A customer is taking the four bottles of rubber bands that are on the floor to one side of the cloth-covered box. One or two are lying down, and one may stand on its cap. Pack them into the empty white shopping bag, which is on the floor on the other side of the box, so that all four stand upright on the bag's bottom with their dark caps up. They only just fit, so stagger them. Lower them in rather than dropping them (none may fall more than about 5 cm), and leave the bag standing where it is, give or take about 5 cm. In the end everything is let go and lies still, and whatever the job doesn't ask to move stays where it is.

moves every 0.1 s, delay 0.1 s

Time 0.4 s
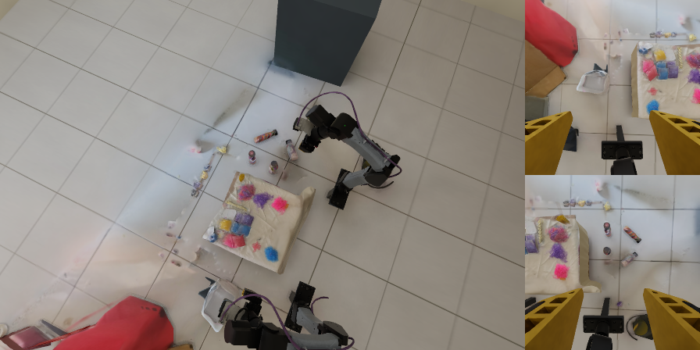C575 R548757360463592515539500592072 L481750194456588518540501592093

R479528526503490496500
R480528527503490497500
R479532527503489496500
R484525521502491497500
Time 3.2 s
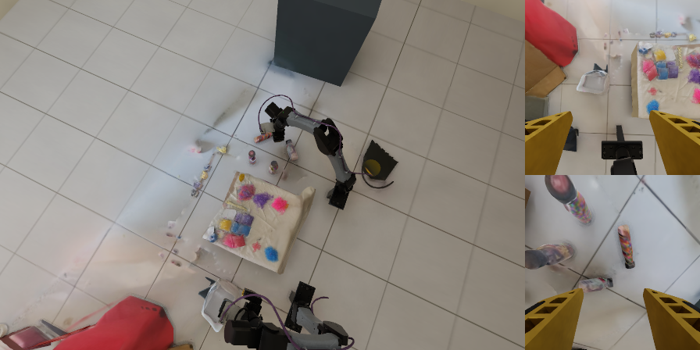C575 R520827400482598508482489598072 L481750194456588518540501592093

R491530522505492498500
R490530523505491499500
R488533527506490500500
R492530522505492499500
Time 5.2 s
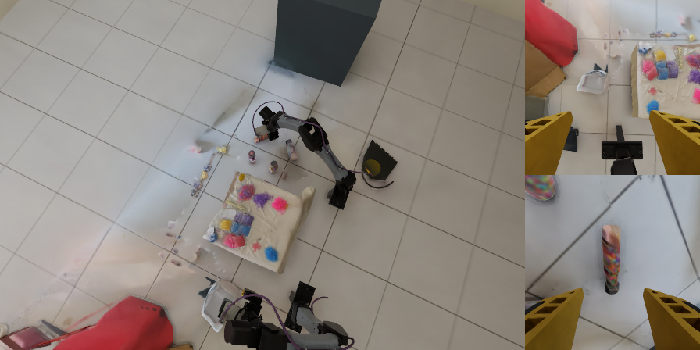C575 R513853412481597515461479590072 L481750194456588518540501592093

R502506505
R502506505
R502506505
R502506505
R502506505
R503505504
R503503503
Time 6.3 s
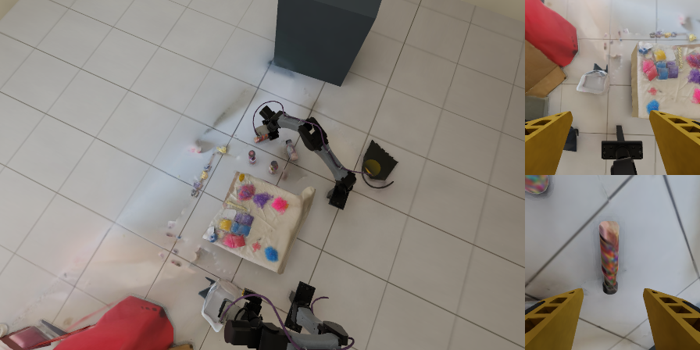C575 R513854414481597515461478589072 L481750194456588518540501592093

hold
R501501498
R501501498
R501501498
R498511500
R495521501
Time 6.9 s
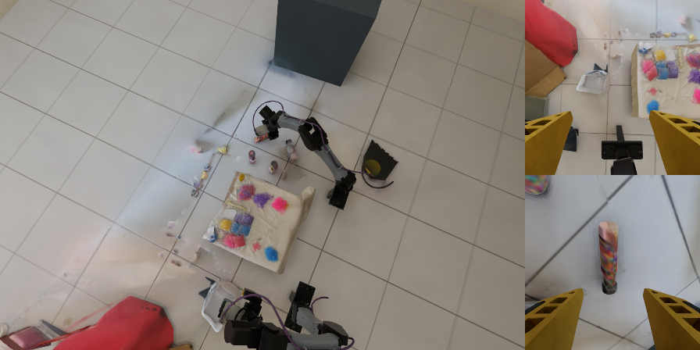C575 R513855414481597516461478589072 L481750194456588518540501592093

R494532502
R494536501
R494528501500501500500
R492520502
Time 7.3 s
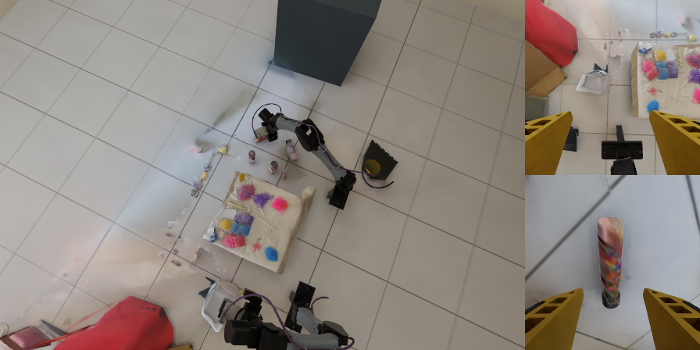C575 R512865415483598514461480590072 L481750194456588518540501592093

R491513503
R490511505502501503500
R492511503
R494511501
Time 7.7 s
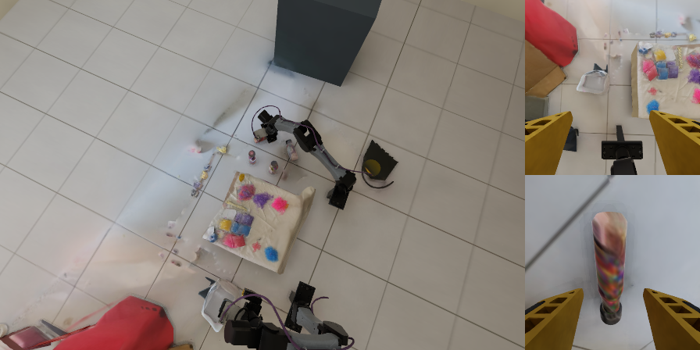C575 R511871416483597515461480590072 L481750194456588518540501592093

R494509500
R494508500
R493507500
R493507500
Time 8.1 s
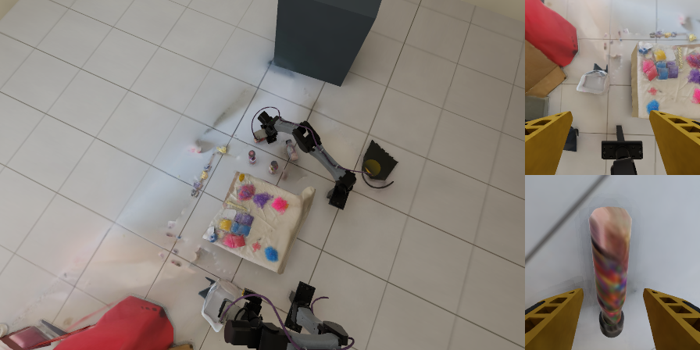C575 R511874416483597515461480590072 L481750194456588518540501592093

R494506500
R495503499
R496501499
R496499499
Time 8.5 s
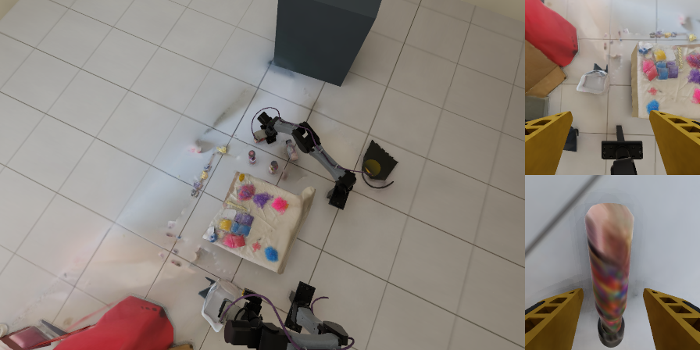C575 R511876417483597515461479590072 L481750194456588518540501592093

R495499499
R495499498
R495499498
R496499498
R496499499
R496499498
R496499498
R496499498
R496499498
R496499498
R496499498
R496499498
R496499498
R497499499
R498499499
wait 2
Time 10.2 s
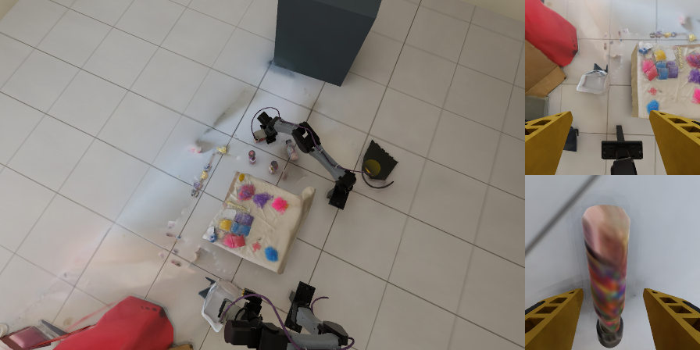C575 R510876417482597515461479590072 L481750194456588518540501592093

hold
hold
hold
hold
hold
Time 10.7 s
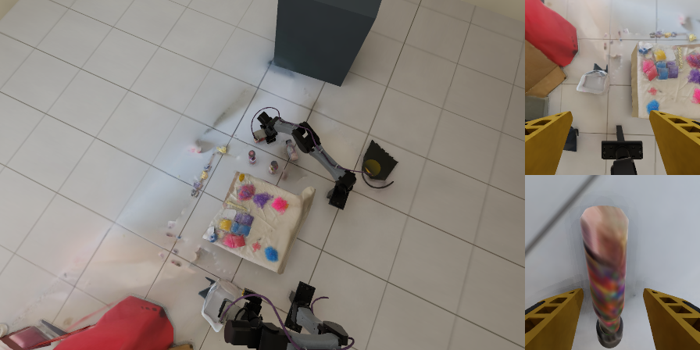C575 R510876417482597516462478590072 L481750194456588518540501592093

R500500498500500500460 L499502509500501501500
R500500498500499500460 L498504519501501503500
R500500498500499500460 L496506530502501505500
R500499499500499499461 L495505535503500507500
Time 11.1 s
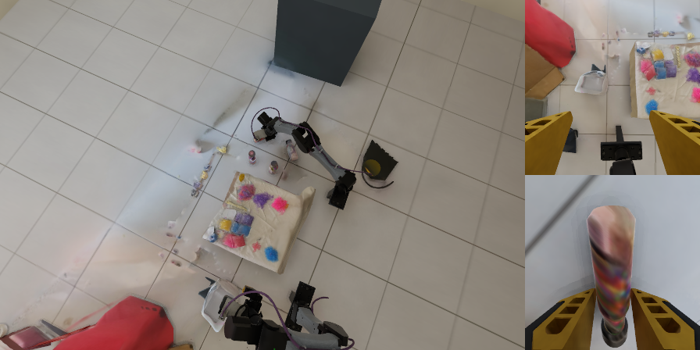C575 R510876417482597516462478590039 L481751198457588520543501590093

R500499499500499499461 L494501538505499510500
R500499499500499500462 L494498539506498512500
L494495530506496512500
L494494530507496512500
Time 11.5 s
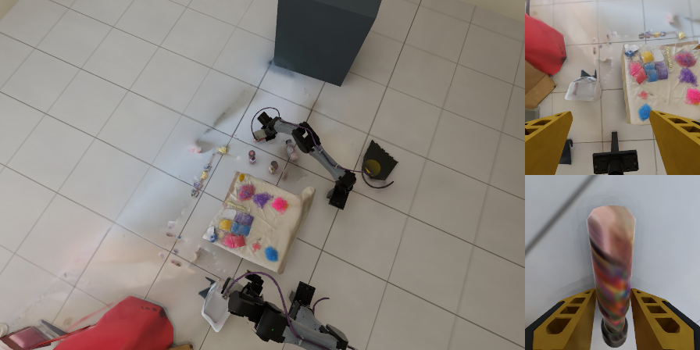C575 R510876417482597516462478590039 L481756211455586523548501588093

L495494533508495512500
L496494530507496511500
R500488498 L497494533509496511500
R499477499 L497494534509496511500
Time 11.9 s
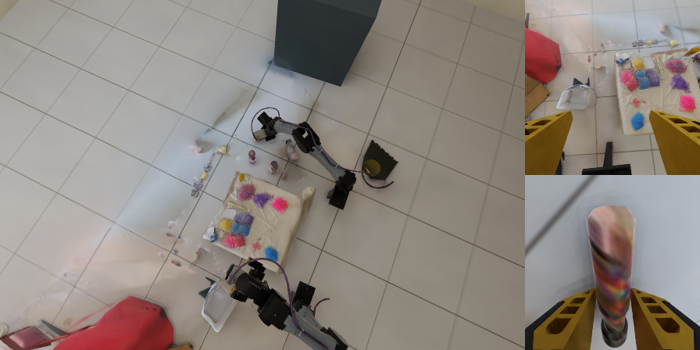C575 R510876417482597516462478590039 L482758222450582527549501587093

R499473499 L498494531509496510500
R497459496498501500490 L498493532510496510500
R495445493496503501490 L497494532510495510500
R492437494496504502490 L498496533509496510500
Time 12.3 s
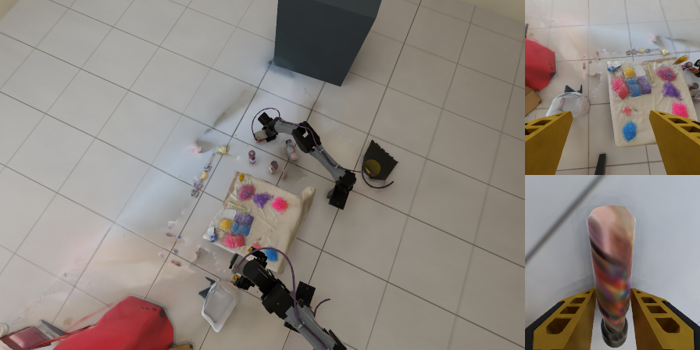C575 R512875415483598514462481591039 L484759232445577532549499587093

R488434488494507503490 L498497534509496510500
R489439479491510504490 L497498534509495509500
R492445470487512503490 L497501536509495508500
R493449463485513503490 L498502537509495508500
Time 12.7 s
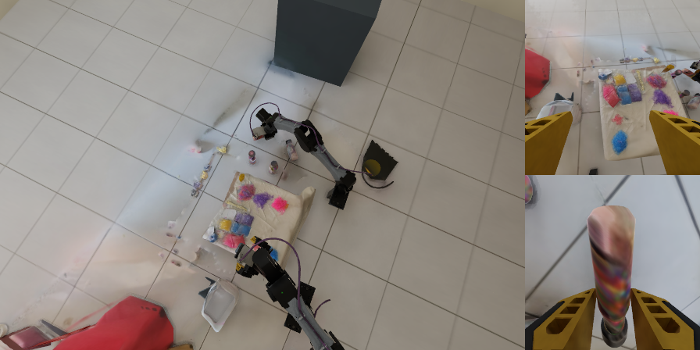C575 R509861412483598512468483593039 L486760243440571537550497586093

R493449462484514503490 L499502536509495508500
R494449462484514503490 L499500536510495509500
R493447463484514503490 L500500535510495509500
R493447462484514503490 L500500535510494509500
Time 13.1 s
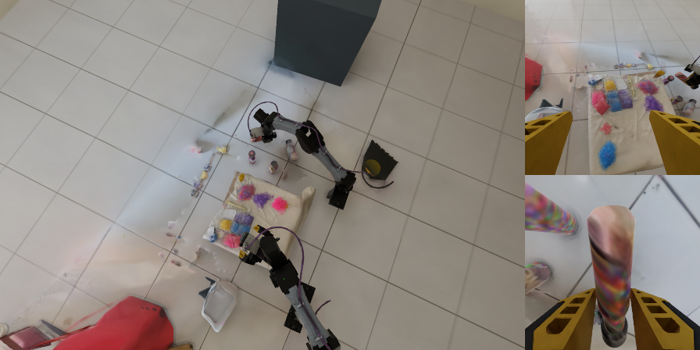C575 R507851402483598502480495598039 L489762254437565541551495586093

R493447461484514503490 L501500535510494508500
R496456469487511502490 L498498525509494507500
R496456468487511502490 L499499524509495507500
R496454467486512502490 L501500525509495507500
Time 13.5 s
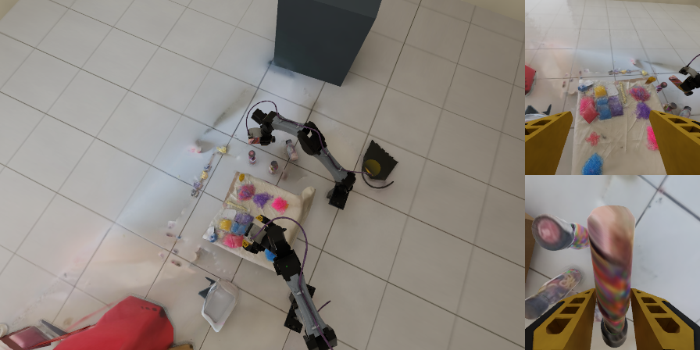C575 R504841394481598493491505600039 L491764264433559544550493586093

R496450462485513502490 L505502532509495507500
R496454469488510503490 L504502525508496506500
R495452468488510503490 L504501524508495506500
R496452466487511502490 L504499524509495507500
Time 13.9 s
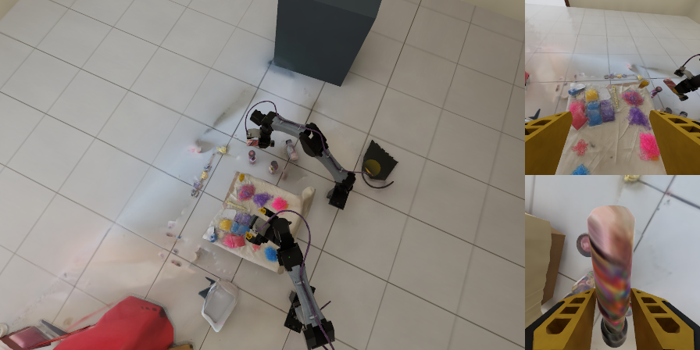C575 R502833386479597486501514599039 L494766272430554547551491586093

R496450462485512502490 L507501530510495507500
R498456468487509502490 L505501524508495506500
R497454466486509502490 L505500523509495506500
R498454464485511502490 L506499524510494507500
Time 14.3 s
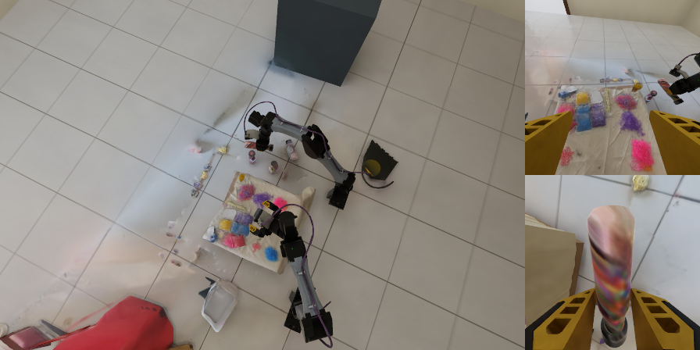C575 R500825378477595480510523597039 L497768280427548549550489586093

R497450460484512502490 L509500529511495507500
R497454467487509502490 L507500523509496506500
R496452465487509502490 L507498523510495506500
R496453464485510502490 L507496524511494506500
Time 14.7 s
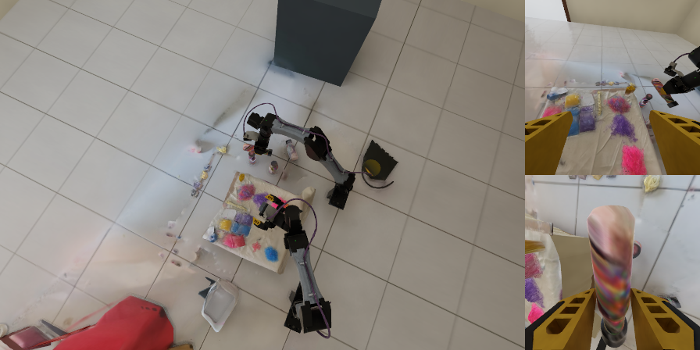C575 R498817368475592472520534592039 L501771288425542551550487585093

R495449460484512502490 L511498529512495507500
R496453467487509503490 L509496524510495505500
R495452465486509502490 L508490525512495506500
R496453463485510501490 L509486527514494506500
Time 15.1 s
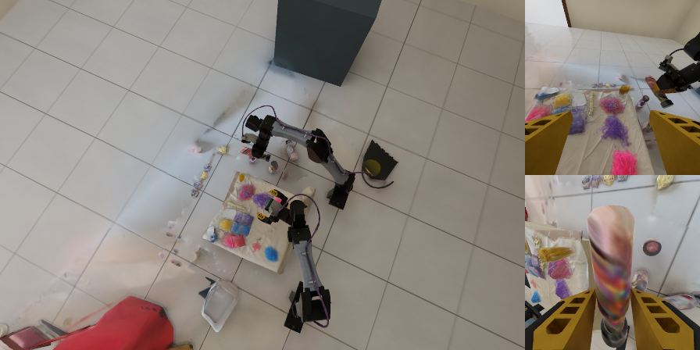C575 R496810360472590466527542587039 L505776294423537551550487585093

R495452459483511501490 L512489531515495507500
R496454467486508502490 L510492524512496505500
R495451465486508503490 L510494523512495505500
R496450463484509502490 L510491525513494506500
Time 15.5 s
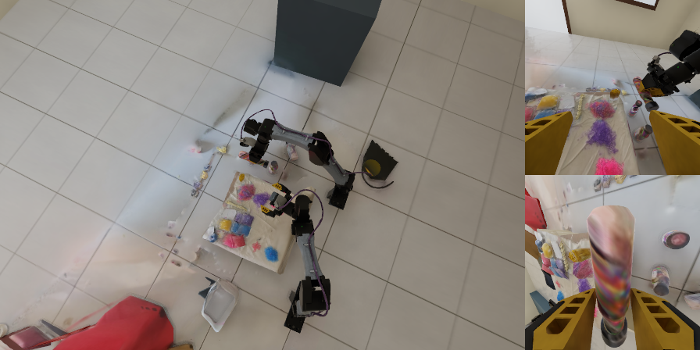C575 R493804351470586459535550579039 L509777301420530553550483585093

R495448461484509502490 L513492529514495506500
R496452466486507502490 L512494523511496505500
R497454469486506502490 L505494518509496504500
R498457474487506502490 L498491515508496504500
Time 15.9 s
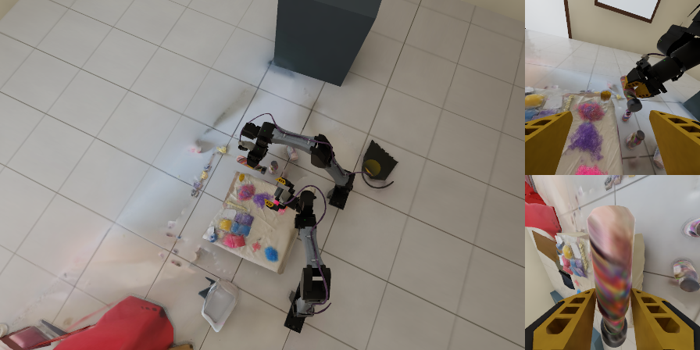C575 R491798342468582452542557570039 L513779309419523553549477584093

R498457476489505503490 L495492515508496503500
R498456478490504504490 L495495513506496503500
R498457479491503504490 L495497511504497503500
R499459482492503504490 L496496510504497503500
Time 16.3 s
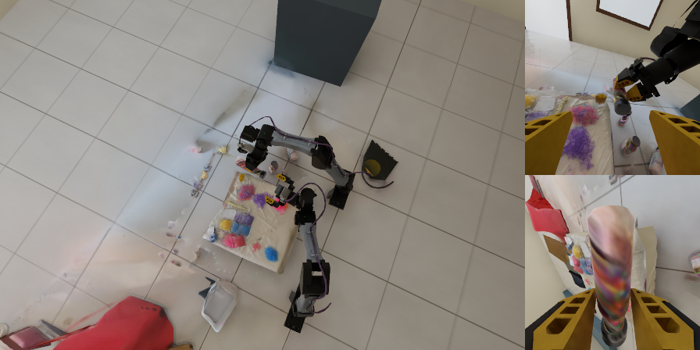C575 R490795336468579448547561563039 L513779313417518553548474584093

R499461485493502505490 L496496509503497503500
R500461486493502505490 L497496509503497502500
R500461486494501505490 L497497508503497502500
R500461485494501505490 L497497508503498502500
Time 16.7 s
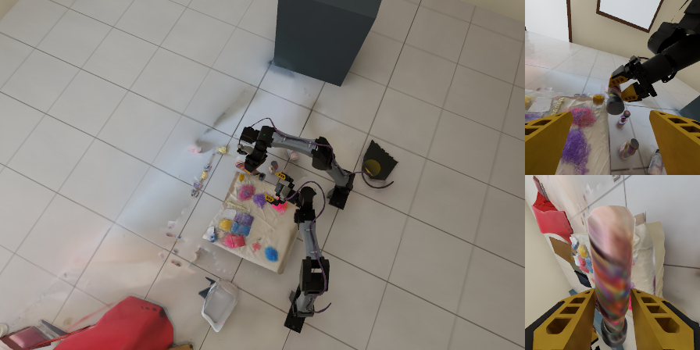C575 R489793333467577445550563559039 L513779315417517553548473583093

R500463487495501506490 L497498506502498502500
R501464490495500506490 L497498505502498502500
R501466493496500506490 L498497504502498502500
R501468494496500506490 L498496504502498502500
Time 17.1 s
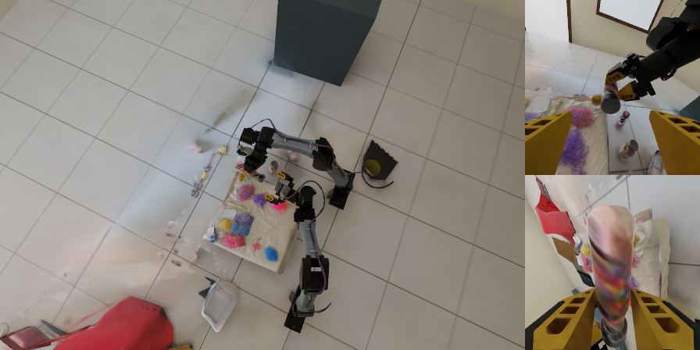C575 R489791331467576444551564557039 L513779316417516553548472583093

R501469494497499506490 L498497504502498501500
R501469494497499506490 L498497504
R501469495497499506490 L498497503
R501469494497499506490 L497498503
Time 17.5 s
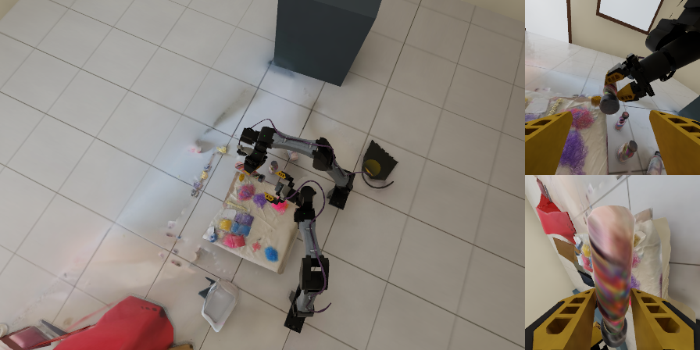C575 R489791331467576444551564557039 L513779316417515554548472583093

R501469494497499506490 L498499503
R501469494497499506490 L498499503
R501469494497499506490 L498499503
R501469494497499506490 L498499503
R502472495497499505490 L498499503
R502480496498500504490 L498499502
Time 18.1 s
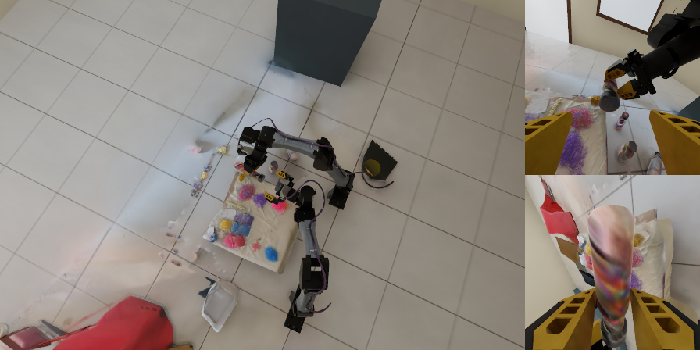C575 R489787331465574443549566556039 L513779316417515553548472583093

R502491498 L498498501
L498498500
R501505500 L499498500
R501506500
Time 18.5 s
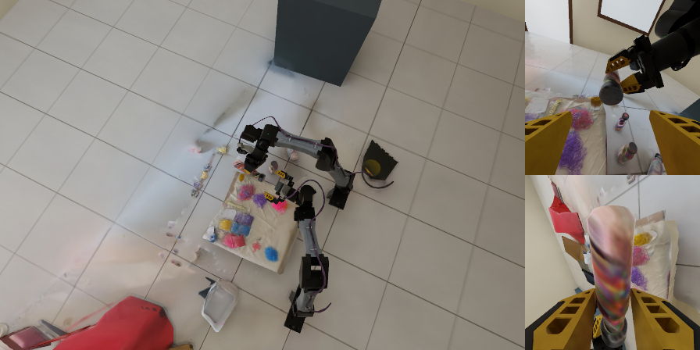C575 R489782330462573443546569556039 L512779316416515552547471583093

R501506500
R501506500
R501506500
R501506500
R501506500
R501506500
R501506500
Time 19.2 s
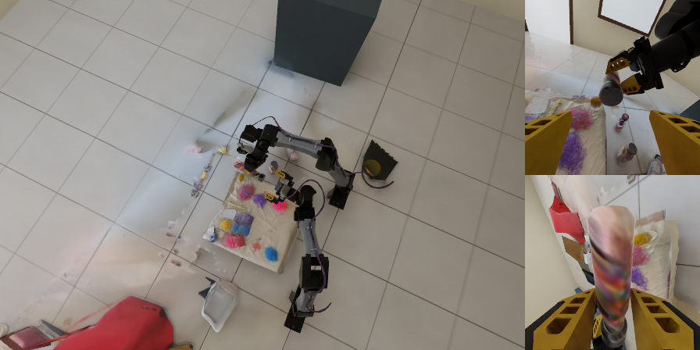C575 R489782330462573442547569556038 L512778316416514552547471583093

R501506500
R501504500 L491499504
R501503500 L484499507
L482499507
L483501507
L488502509
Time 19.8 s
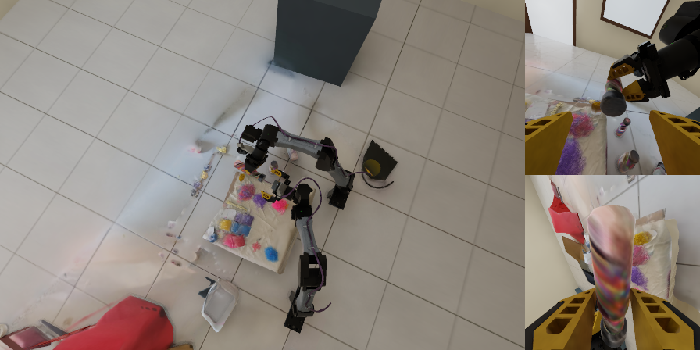C575 R489782330462573442547569556038 L506777317414513549544471585093

L492503511499504500500
L494504511498504499500
L494504510498504499500
L494503509499504499500
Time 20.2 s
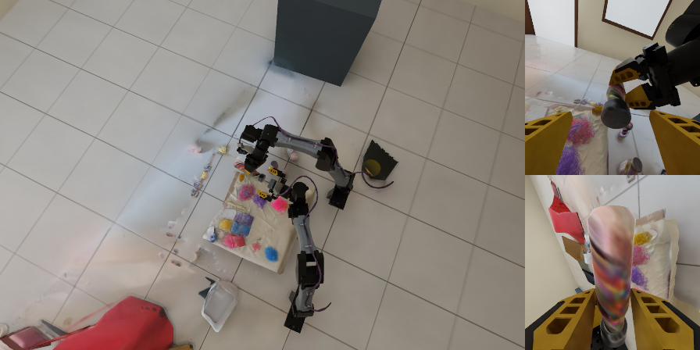C575 R489782330462573442547569556038 L504777319414513549544471585093

L494505508498504499500
L494506507498504499500
L497506507498504499500
L499505506498504499500
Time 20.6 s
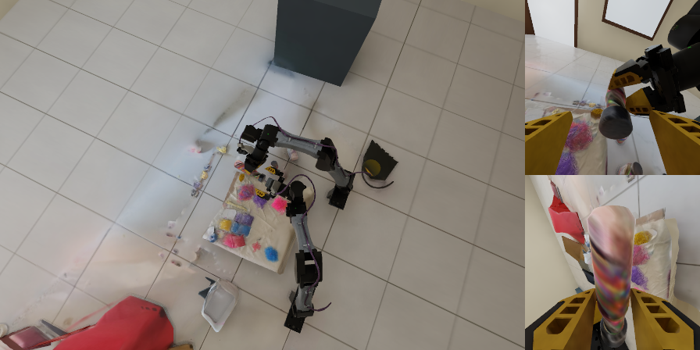C575 R489782330463573442547569556038 L501777320414512549544471585093

L501504505498504499500
L502504505498504499500
L502504504498504499500
L502503504498504499500
L502504504498504499500
L502504504498504499500
L502504504498504499500
L502504504498504499500
L502504504499504499500
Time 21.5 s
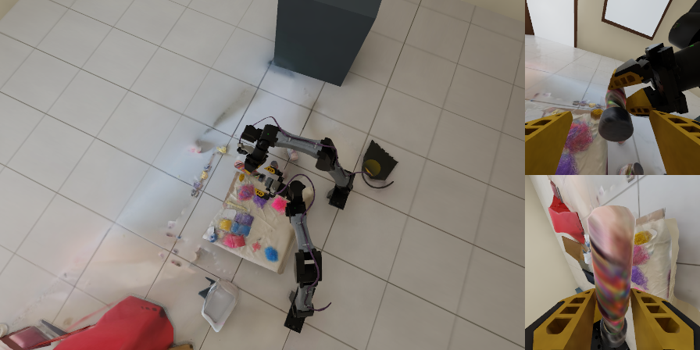C575 R489782330463573442547569556038 L501778321414512549544471585093

L501503503499503499500
L500503502
L500503501
L500503500
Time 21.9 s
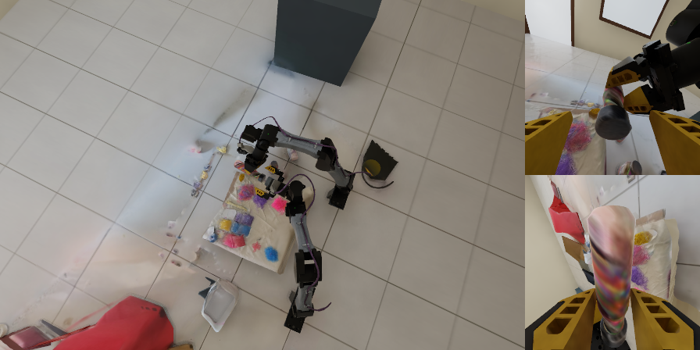C575 R489782330462573442547569556038 L501778322415513551546471584093

L500503500
L500503500
L500503500
L500503500
L500503500
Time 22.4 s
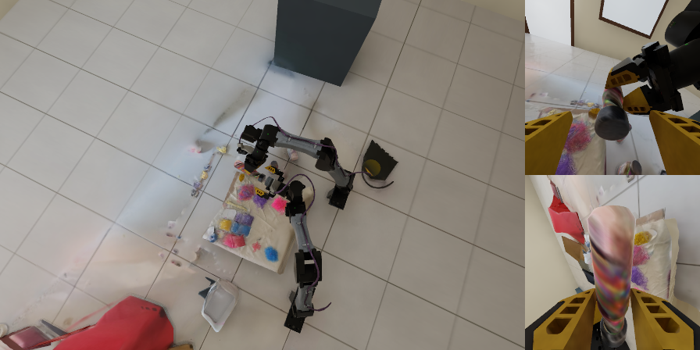C575 R489782330463573442547568556038 L501778322415513551546471584093

L500503500
L500503499
L500503499
L500503499
L500503499
L500503499499500500460
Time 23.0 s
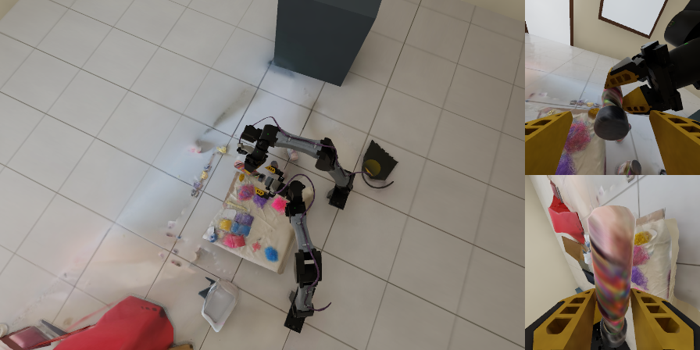C575 R489782330463573442547568556038 L501778322415513552547471584093

L500502499499500500460
L500502499499500500460
L500502499499500500460
L500503499499500500460
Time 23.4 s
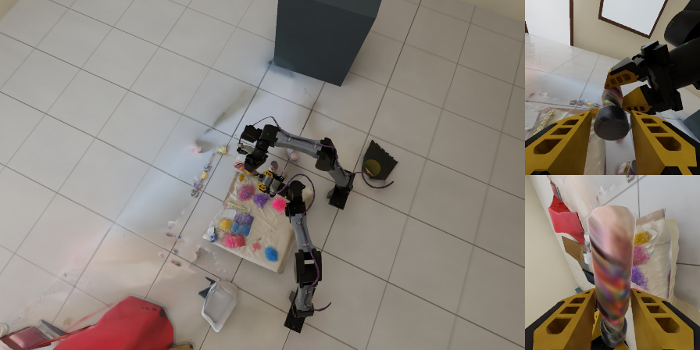C575 R489782330463573442547568555038 L501778322415513552547471583037

L500503499498500500471
L500503499498500500471
L500503499499500500471
L500503499
L500503499
L500503499
L500503499
L500503499
L500503499
L500502499
L500503499
L500503499
L500502499
L500502499
L500503499
L500502499
L500502499
L500503499
L500503499
L500503499
L500503499
L500502499
L500502499
L500502499
L500503499
L500503499
L500503499
L500502499
R500500500500500501540 L500502499
R500500500500500501540 L500503499
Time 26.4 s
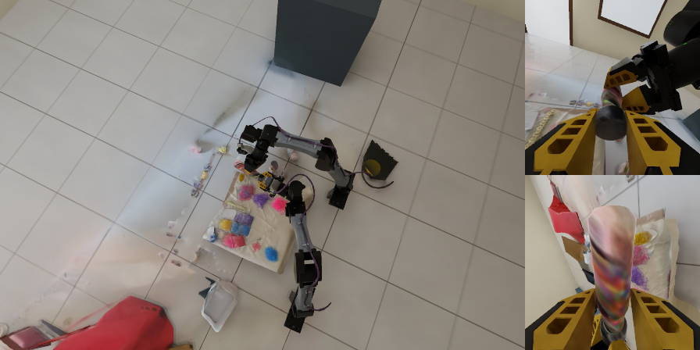C575 R489782330463573442547569555041 L501778322416513552547471583030

R500500500500500500540 L500502499
R501500500500500500518
R501500500501500500512 L499497501
L500497501
